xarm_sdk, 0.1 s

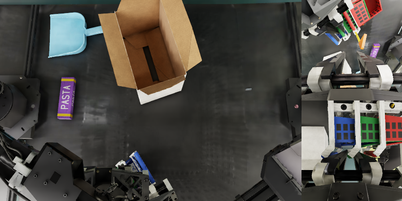R -198 76 128, 71 44 -55, -50 86 4, 11. L -187 107 248, 18 9 -98, -4 100 8, 25. Camera -165 8 802, 24 3 -97, 1 -100 -3
right.set_servo_cartesian([-198.0, 76.4, 128.4, 176.0, 56.6, -153.2])
right.set_gripper_position(131)
left.set_servo_cartesian([-187.1, 106.8, 247.7, 175.4, 10.4, -178.7])
left.set_gripper_position(312)

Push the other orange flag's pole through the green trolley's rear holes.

right.set_servo_cartesian([-199.7, 76.2, 128.6, 175.4, 56.6, -153.6])
right.set_gripper_position(0)
left.set_servo_cartesian([-200.5, 128.6, 270.0, 179.1, 21.1, -188.7])
left.set_gripper_position(356)
